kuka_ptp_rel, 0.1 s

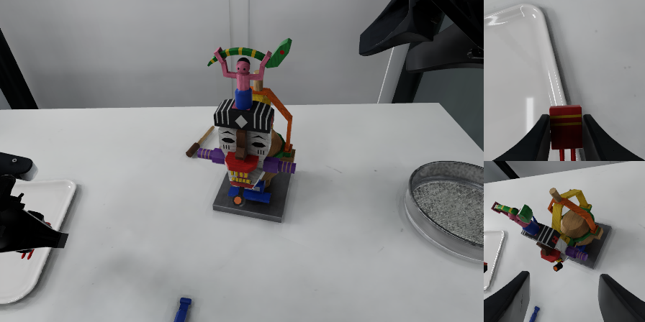R joints 11 66 -75 23 58 4, 295 -164 352, 62 42 -66, 18 -90 -40, 50. L joints 1 83 -30 -2 6 14, 315 298 70, 56 3 -83, -16 -98 -15, 24. Camera -2 -21 470, 76 1 -65, 0 -100 -1

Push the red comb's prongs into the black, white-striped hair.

L: PTP_REL {A1 -1.45, A2 -1.51, A3 1.56, A4 -0.05, A5 -2.10, A6 1.61}
L: GRIP(0.0)
